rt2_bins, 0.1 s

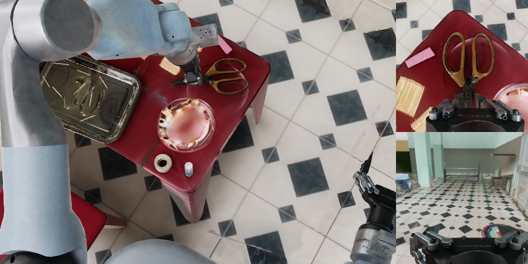R 547 -221 158, 96 11 -24, 12 -99 2, 103. L 532 270 30, 13 -18 -98, -78 -62 1, 23. Camera 122 26 1210, 23 14 -96, 52 -85 0

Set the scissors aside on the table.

0 128 128 128 128 128 128 0 128 128 126 128 128 128 255
